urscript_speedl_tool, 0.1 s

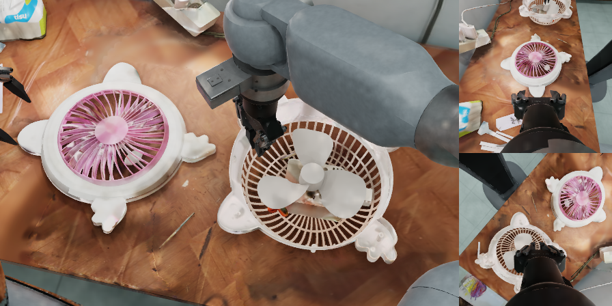R 43 867 487, 0 100 0, -51 0 86, 15. L -360 927 576, 43 90 -4, -11 0 -99, 86. Camera 986, 0 87 48, 100 0 0

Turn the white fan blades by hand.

speedl(in_tool([-0.115, 0.018, 0.085, 0.01, 0.00, 0.17]), a=5) # right
rq_move(214) # right
speedl(in_tool([0.000, 0.000, 0.000, 0.00, 0.00, 0.00]), a=5) # left
rq_move(40) # left
